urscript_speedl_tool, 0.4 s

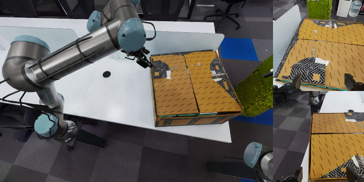R 497 485 266, -64 77 -2, -2 0 100, 87. L 24 484 451, 63 77 11, 17 0 -99, 87. Camera 879, -8 87 49, 100 10 0

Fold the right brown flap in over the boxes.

halt
